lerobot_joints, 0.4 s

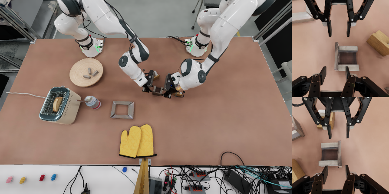R joints 58 34 -6 -107 52 162 -69, 441 61 88, 11 48 -87, 97 -22 0, 44. L joints 2 26 -34 -125 -30 153 101, 470 158 81, -11 -48 -87, -97 23 0, 48. Camera 828 28 931, -35 -1 -94, 0 100 -1
{"right_j1.pos": 57.8, "right_j2.pos": 34.1, "right_j3.pos": -5.7, "right_j4.pos": -106.7, "right_j5.pos": 51.9, "right_j6.pos": 162.0, "right_j7.pos": -69.3, "right_grip.pos": 49, "left_j1.pos": 1.9, "left_j2.pos": 26.2, "left_j3.pos": -34.3, "left_j4.pos": -125.5, "left_j5.pos": -30.0, "left_j6.pos": 152.9, "left_j7.pos": 101.4, "left_grip.pos": 53}

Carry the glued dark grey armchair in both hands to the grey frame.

{"right_j1.pos": 57.2, "right_j2.pos": 40.3, "right_j3.pos": -5.0, "right_j4.pos": -100.3, "right_j5.pos": 52.1, "right_j6.pos": 162.0, "right_j7.pos": -69.5, "right_grip.pos": 48, "left_j1.pos": -0.2, "left_j2.pos": 29.7, "left_j3.pos": -33.8, "left_j4.pos": -124.2, "left_j5.pos": -29.1, "left_j6.pos": 155.8, "left_j7.pos": 100.2, "left_grip.pos": 47}
